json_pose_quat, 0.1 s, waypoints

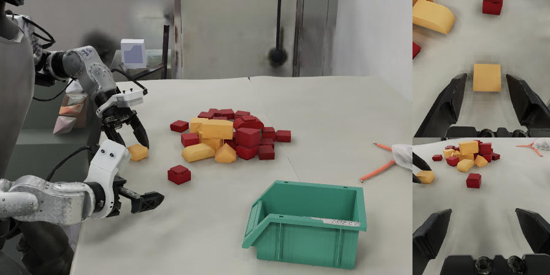R 249 -123 37, 62 73 -30, 75 -66 -3, 82. L 233 91 22, 47 -51 -72, -72 -69 2, 52. Camera 307 -1015 516, 6 92 -39, 100 -6 0
{"right": {"position": [0.249, -0.123, 0.037], "rotation": [0.257, -0.739, -0.324, -0.532], "gripper": 0.082}, "left": {"position": [0.233, 0.091, 0.022], "rotation": [0.157, 0.854, -0.358, 0.342], "gripper": 0.052}}

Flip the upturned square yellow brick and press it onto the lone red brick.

{"right": {"position": [0.249, -0.123, 0.038]}, "left": {"position": [0.235, 0.089, 0.024], "rotation": [0.157, 0.852, -0.360, 0.345]}}
